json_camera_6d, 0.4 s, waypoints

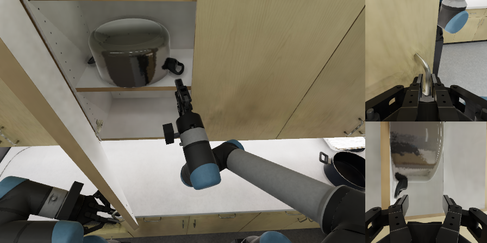R -12 -102 577, -25 -87 42, 3 -44 -90, 54. L -220 304 574, 79 45 41, -8 74 -67, 14. Camera 1074, 2 -67 -75
{"right": {"position": [-0.012, -0.102, 0.577], "rotation": [-0.967, 0.212, -0.138, 0.032, -0.440, -0.897], "gripper": 0.054}, "left": {"position": [-0.220, 0.304, 0.574], "rotation": [0.605, -0.497, -0.622, -0.077, 0.742, -0.667], "gripper": 0.014}}

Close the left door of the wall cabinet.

{"right": {"position": [0.015, -0.095, 0.569], "rotation": [-0.967, 0.211, -0.139, 0.033, -0.438, -0.898], "gripper": 0.074}, "left": {"position": [-0.208, 0.300, 0.579], "rotation": [0.563, -0.522, -0.641, -0.071, 0.742, -0.666], "gripper": 0.013}}
